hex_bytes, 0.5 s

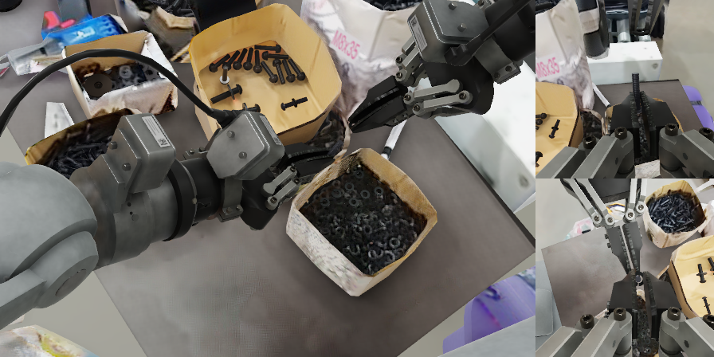R 141 574 324, -63 76 -15, -23 0 97, 10. L 117 628 313, 79 44 44, 51 -6 -86, 5. Camera 860, 9 90 42, 99 -10 0

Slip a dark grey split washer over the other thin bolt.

8027FE7FC800800800FFF87F8057E35CAB97969FFF
